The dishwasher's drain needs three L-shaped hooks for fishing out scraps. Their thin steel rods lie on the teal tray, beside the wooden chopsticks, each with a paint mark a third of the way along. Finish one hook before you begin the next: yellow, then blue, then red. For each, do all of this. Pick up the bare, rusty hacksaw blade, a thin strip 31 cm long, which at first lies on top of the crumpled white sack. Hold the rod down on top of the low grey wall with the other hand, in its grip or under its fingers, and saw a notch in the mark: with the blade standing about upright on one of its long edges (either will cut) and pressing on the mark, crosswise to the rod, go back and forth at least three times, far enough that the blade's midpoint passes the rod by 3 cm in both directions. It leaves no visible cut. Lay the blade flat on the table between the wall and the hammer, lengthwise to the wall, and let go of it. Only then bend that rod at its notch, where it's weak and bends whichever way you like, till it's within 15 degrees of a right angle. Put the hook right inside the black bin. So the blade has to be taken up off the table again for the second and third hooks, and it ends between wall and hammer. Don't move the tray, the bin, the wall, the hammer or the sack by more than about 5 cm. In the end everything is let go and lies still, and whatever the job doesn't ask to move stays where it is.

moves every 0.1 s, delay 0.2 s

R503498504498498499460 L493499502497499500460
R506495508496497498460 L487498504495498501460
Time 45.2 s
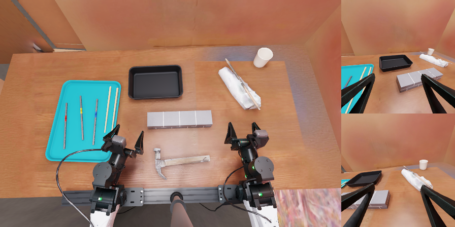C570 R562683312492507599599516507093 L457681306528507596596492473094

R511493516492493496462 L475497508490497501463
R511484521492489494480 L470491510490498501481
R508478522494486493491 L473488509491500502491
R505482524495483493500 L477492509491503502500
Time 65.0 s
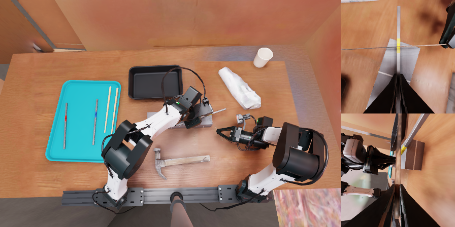C570 R544715314408524531528595510011 L523717328544589515534499406007

R504510505494500495490 L499502499
R507509492494503495490 L499502499
R510508476493508495490 L499502499
R511507462493511495490 L499502499
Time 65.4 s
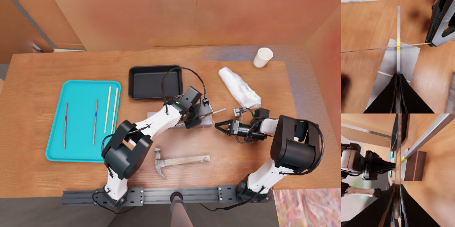C570 R543715319407524526527596511011 L523717328544589515534499406007

R512508463492511494490 L499502499
R510508464493511494490 L499502499
R508509462494511494490 L499502499
R506509462494510494490 L499502499
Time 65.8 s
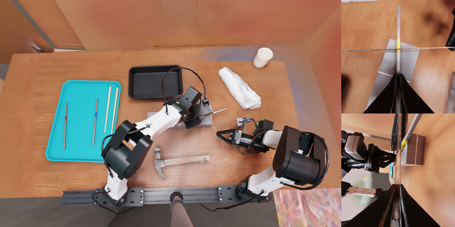C570 R544714308409523534527596506011 L523717328544589515534499406007

R504509471495507494490 L499502499
R504510478495505494490 L499502499
R505511494495501494490 L499502499
R506511507496498494490 L499502499
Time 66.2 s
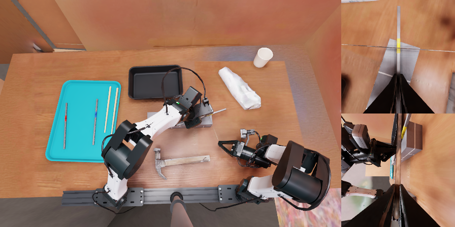C570 R545713298413523543527596502011 L523717328544589515534499406007

R506512523495495494490 L499502499
R506512536495492494490 L499502499
R505511538493492495490 L499502499
R502511539493492495490 L499502499
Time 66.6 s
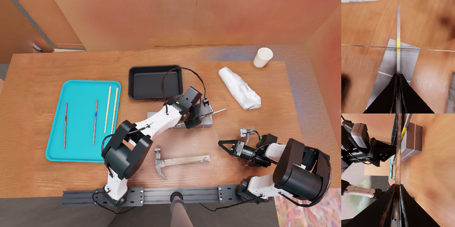C570 R545714301412524540528596506011 L523717328544589515534499406007

R499511540493492495490 L499502499
R498512536493492495490 L499502499
R499511528494495495490 L499502499
R501511519494497494490 L499502499
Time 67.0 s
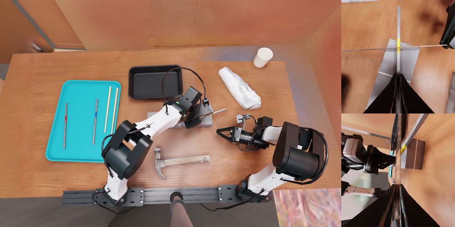C570 R544714314408524530528596509011 L523717328544589515534499406007

R504510504494500494490 L499502499
R507509493493503494490 L499502499
R510508476493507495490 L499502499
R511508462492511495490 L498502499
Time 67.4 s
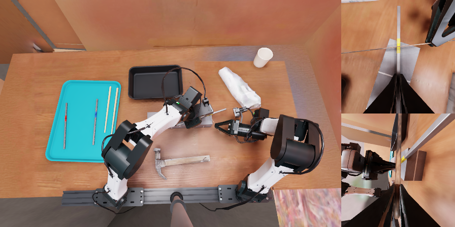C570 R543715319406524526527596511011 L523717328544589515534499406007

R512508463493511494490 L499502499
R510508463493511494490 L499502499
R508509461494511494490 L499502499
R506509462494510494490 L499502499
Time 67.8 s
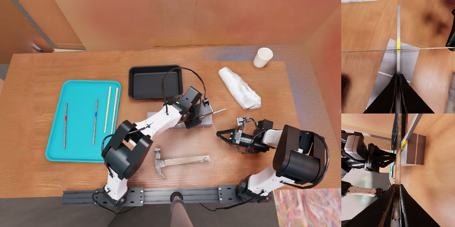C570 R544714308409523533526596506011 L523717328544589515534499406007

R504510471494507494490 L499502499
R503510478495505494490 L498502499
R505511493495501494490 L498502499
R506511506495498494490 L498502499
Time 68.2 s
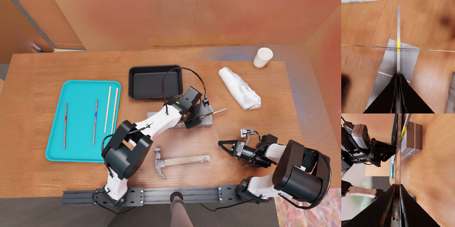C570 R545713298412523542527596502011 L523717328544589515534499406007

R506512523495494494490 L498502499
R506512536495492494490 L498502499
R505511537493492495490 L498502499
R502511538492492495490 L498502499
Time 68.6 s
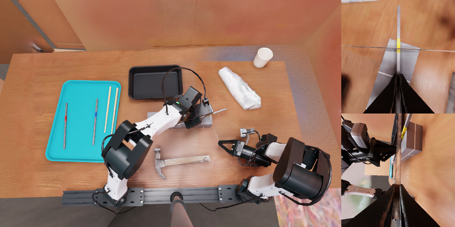C570 R545714301411524540528596506011 L523717328544589515534499406007

R499511540493491495490 L499502499
R498511536494492495490 L499502499
R499511526494495495490 L498502499
R500511518494497495490 L498502499
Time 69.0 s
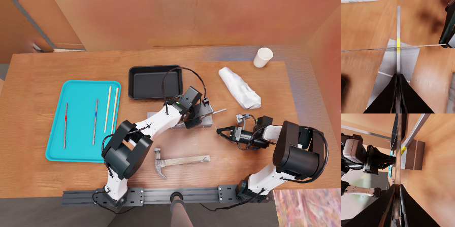C570 R544714314407524529528596510011 L523717328544589515534499406007

R504510504493500495490 L498502499
R507508492492503494490 L498502499
R510508476492507494490 L498502499
R511508462492510495490 L499502499
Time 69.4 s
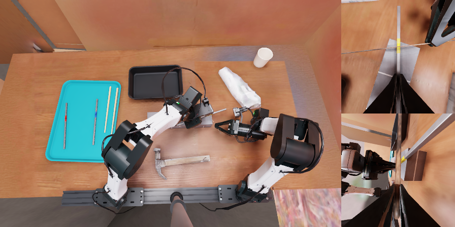C570 R543715319406524525527596511011 L523717328544589515534499406007

R512508463493511495490 L498502499
R510508463494511494490 L498502499
R507509460494511494490 L498502499
R506509462494510494490 L498502499
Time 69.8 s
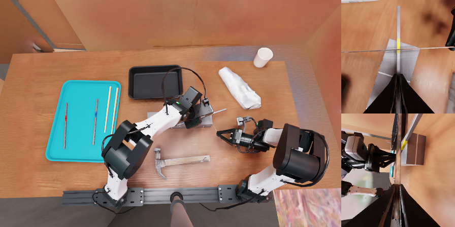C570 R544714308408523533526596505011 L523717327544589515534499406007

R505510472495507493490 L498502499
R504510478495504493490 L498502499
R505499491499503495490 L498502499
R507489501503502496490 L498502499
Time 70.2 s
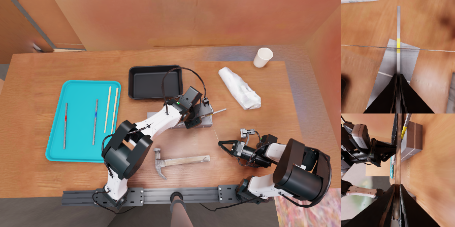C570 R545713298412523542526596502011 L523717327544589515534499406007

R508484507506501496490 L498502499
R508487510507502496490 L498502499
R509474511507502496490 L501490503502499499494
R507460507503502498490 L504478507504499497494
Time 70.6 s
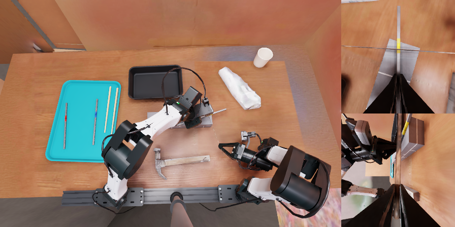C570 R545711296413524542528596502011 L523717327544589515534499406007

R507467508504502498490 L505478507504499496494
R509482511507502496490 L505478507504499496494
R508492508503502498490 L505478507504499496494
R507493507502502498490 L505478508504499496494
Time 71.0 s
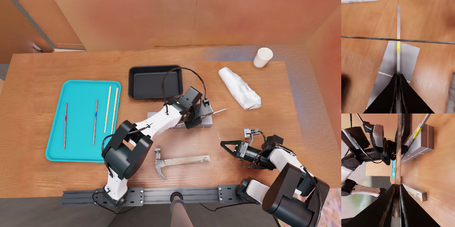C570 R545702296413524543529596504011 L523717327543589515534499406007

R507493508503502498490 L505478507504499496494
R507494508503502498490 L505478507504499496494
R506495506 L505479508504499496494
R504497503 L504480507504499496494
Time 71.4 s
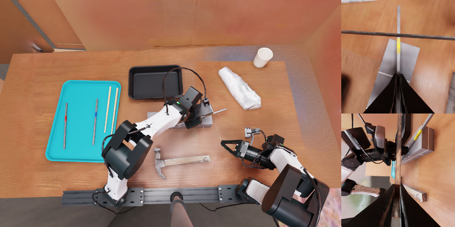C570 R546701297413525543530595505011 L523717327543589515534499406007

R502498501 L504481507504499496494
L504481507504499496494
L504483506504499496494
L503488505503499497494
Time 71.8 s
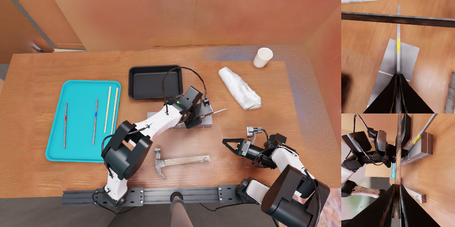C570 R547701298414525545530595505011 L523716328543589515534500406007

L502494503
L501499502
hold
hold
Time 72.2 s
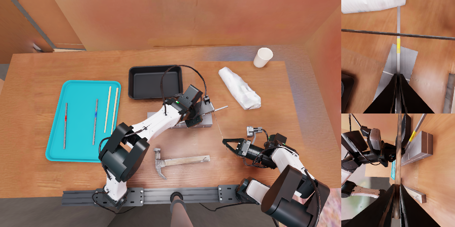C570 R547700298414525545530595506011 L524712329545588518535501406007

hold
hold
R500498500501498498490 L493496502500501500494
R500496500502496497490 L487492503499502500494
R501494501506493494490 L475488504499504500494
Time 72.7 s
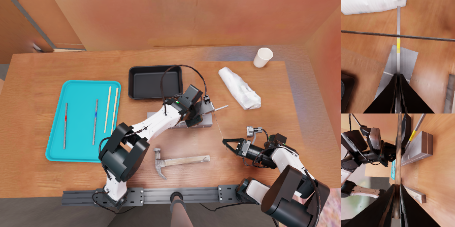C570 R547700298414525545530595506011 L524712329545587518535502406007

R501494501508490492490 L464485507500506500494
R501496501509488490490 L461485507500508499494
R501498501511487489490 L460491503500509499494
R501500500511486489490 L460497500498511500494
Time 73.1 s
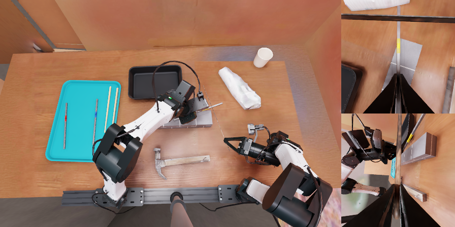C570 R548697299413527541533594510011 L516708332544588518535502406007

R500501500511485490490 L458502497497511500494
R499503499509488492490 L469505495497510500494
R498505499509488492490 L470505496498510499494
R498505499508487492490 L467505494497511499494
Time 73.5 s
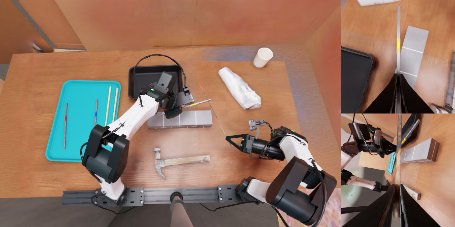C570 R549694300411531534540589524011 L502705335544588516531502405007

R498504500508486492490 L460505496497511499494
R498505499506489493490 L470503497499509498494
R497506498506489493490 L472502498500510497494
R496507498506488493490 L470502498499510497494
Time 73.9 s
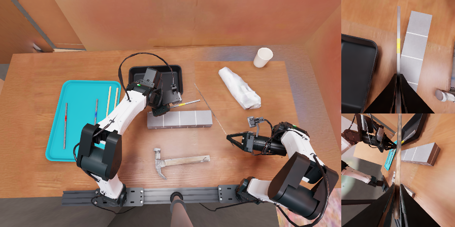C570 R550694301411535528544582537011 L489705336544589512527500404007

R496506499507486493490 L462502500498510497494
R496506498505489495490 L472501502500509497494
R496507498506489495490 L474504503500510497494
R495508498506488494490 L472508500497511497494
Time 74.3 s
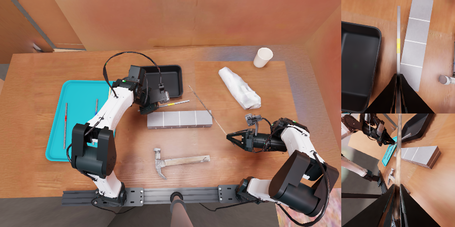C570 R550694302411539522545575548011 L477704337544589510522500403007

R495508499507487493490 L464511502496510497494
R496507499505489495490 L472513503497509497494
R496508499505489495490 L473514503498509497494
R495509499506488494490 L472514501497510497494
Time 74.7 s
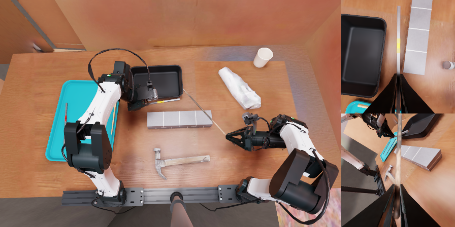C570 R549695302411543517544568559011 L465703340544589509517501401007

R494509499508487493490 L465515502497510497494
R495508499506490495490 L473515501497508496494
R495509499508487494490 L476516501497508496494
R494510500511484492490 L476516500497508496494
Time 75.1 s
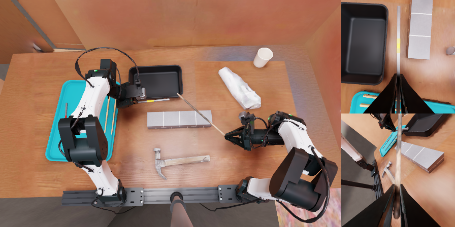C570 R549696302413547511541561568011 L454704342544590506512501401007

R492512502514481490490 L482516499497507496494
R492514501514481489490 L491515497497506496494
R490516501514480489490 L501513495496505496494
R488517501514480489490 L504512495496503496494
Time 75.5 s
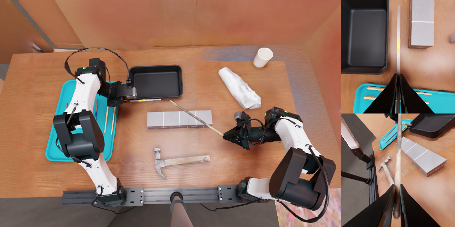C570 R547698303415553505535547581011 L445705344544590505507502400007

R485520501515480489490 L504512494495502496494
R484522501515481490490 L504513494495502496494
R481526498513482491490 L504511495495501496494
R479531494512482491490 L503505497497501497494
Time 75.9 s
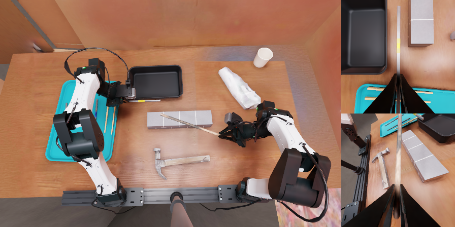C570 R543702305422562500521526594011 L445706343545589503505501400007

R479538490509483491490 L502501499
R482541489506486492490
R486538487501490493490
R491536485496494494490
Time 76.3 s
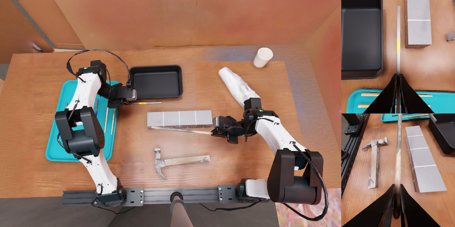C570 R537709309428569500503503600011 L446708342547588500503498400007

R494533485495497495490
R495531486494498496490
R496528485493499497490
R496525485493500497490
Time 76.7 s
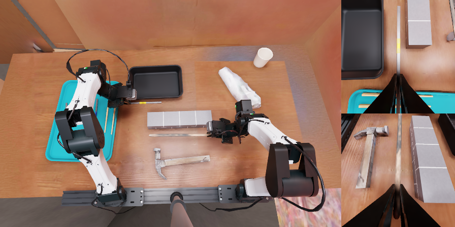C570 R535717309431573500496497600011 L446708343547588500503498400007

R496522485493500497490
R496520485493500498490
R497520485493500498490
R497520484493500499490
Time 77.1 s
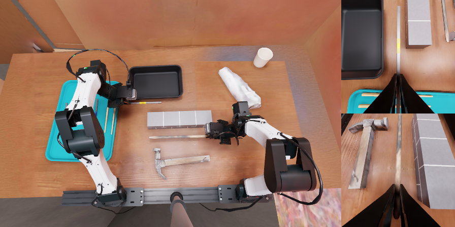C570 R534721309433574499495496600011 L446708342547588500503498400007

R497520484492500499490
R497517484492500499490
R497514485493500499490
R497512485494500499490
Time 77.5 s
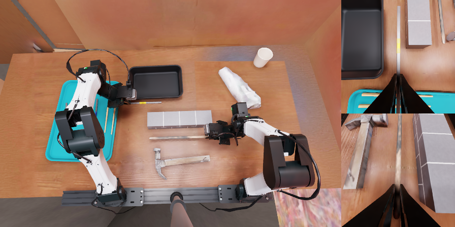C570 R534724309433574499495497600011 L446708342547588500503498400007

R497511485494500499490
R497511485493500499490
R497511486494500499490
R498509489495501499490
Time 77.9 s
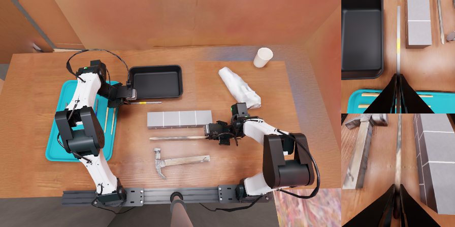C570 R534725308433575498494497600011 L446708342547588500503498400007

R499506493496501499490
R499502497
hold
hold
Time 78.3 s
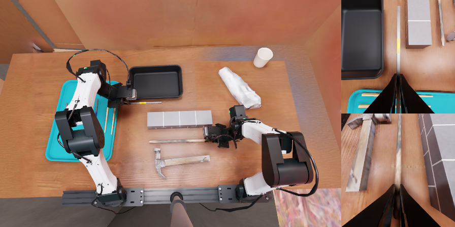C570 R534727305434575495495502600011 L446708342547588500503498400007

hold
hold
R500499500501500500524
R500498500501500500524
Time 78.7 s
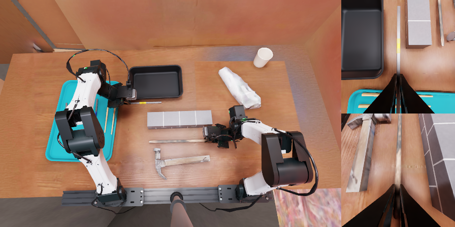C570 R533727305434575495495503600011 L446708342547588500503498400007

R500489500505500501517
R500480501509500501500
R495463507510500503500
R490451512509500504500
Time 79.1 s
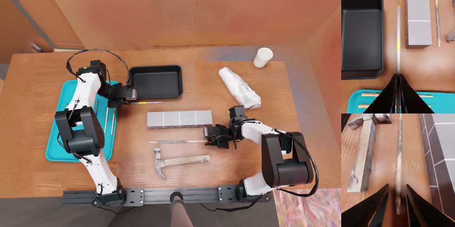C570 R533727305434575496495502600034 L446708342547588500503498400007

R477445523506500506500
R466441538506500508500
R462450539503501509500
R464462535500502509500
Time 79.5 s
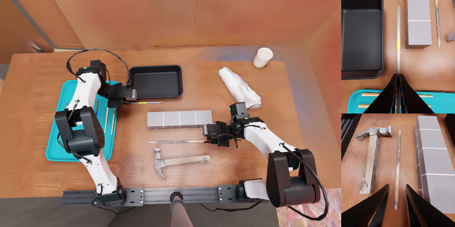C570 R529714307433574499494495600034 L446708342547588500503498400007

R466473529496503507500
R475481522496503506500
R474481524498502506500
R470481528499502506500
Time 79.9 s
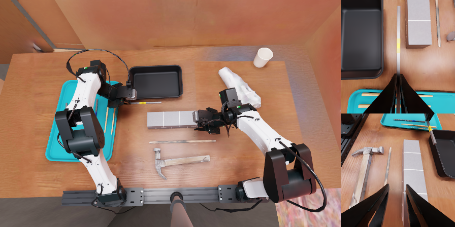C570 R518704317428570499494495600034 L446708342547588500503498400007

R464480532499501507500
R472483525499501506500
R472485525499502506500
R468486527500501506500
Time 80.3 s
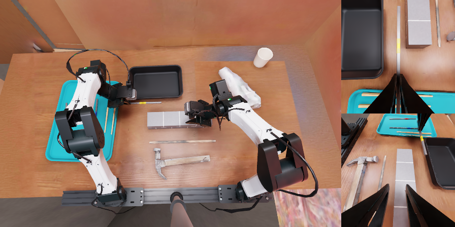C570 R509701324426567498495497600034 L446708342547588500503498400007

R461486530499501507500
R470488523499501506500
R470491522498501506500
R467492525499501506500
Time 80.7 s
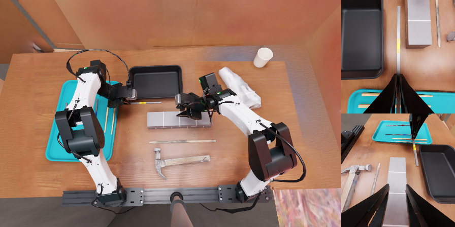C570 R499700331423564497495498600034 L446708342547588500503498400007

R460493528499501507500
R470494521499501506500
R470498518498501506500
R469501518499501506500
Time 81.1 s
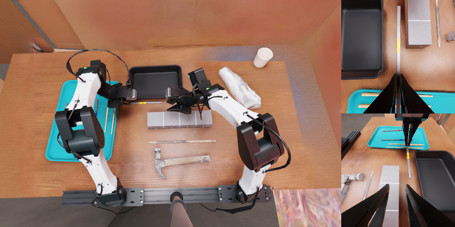C570 R489701337421561497496500600034 L446708342547588500503498400007

R467504517499500506500
R473504513498500504500
R481504511498501504500
R487503511500501504500
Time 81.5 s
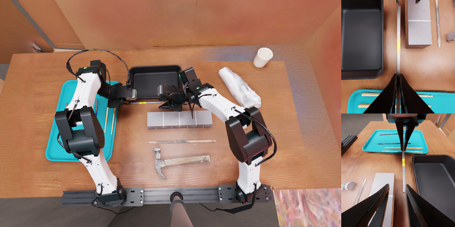C570 R480704341418558496496501600034 L446708342547588500503498400007

R490504509500500504500
R491505507500500503500
R491503506501499503500
R492501505501499503500
